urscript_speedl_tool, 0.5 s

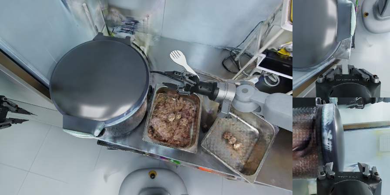R 74 527 311, -96 1 29, 1 -100 8, 69. L -372 479 144, 8 98 20, -14 21 -97, 16. Camera 876, 0 91 40, 100 0 0

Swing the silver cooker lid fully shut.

halt
